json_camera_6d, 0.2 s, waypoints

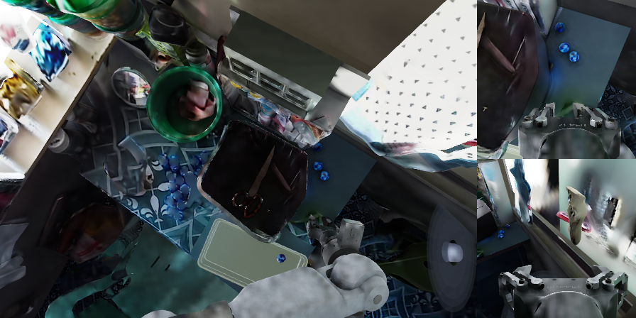R 737 302 631, -29 -72 64, 92 -38 -1, 102. L 223 166 847, 2 -21 98, 98 19 2, 33. Camera 986, -7 -6 -100
{"right": {"position": [0.737, 0.302, 0.631], "rotation": [-0.250, -0.584, -0.772, 0.924, -0.383, -0.009], "gripper": 0.102}, "left": {"position": [0.223, 0.166, 0.847], "rotation": [0.190, -0.959, -0.212, 0.982, 0.189, 0.024], "gripper": 0.033}}

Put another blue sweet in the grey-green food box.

{"right": {"position": [0.737, 0.302, 0.631], "rotation": [-0.250, -0.584, -0.772, 0.924, -0.383, -0.009], "gripper": 0.102}, "left": {"position": [0.234, 0.140, 0.844], "rotation": [0.163, -0.961, -0.223, 0.987, 0.160, 0.032], "gripper": 0.034}}
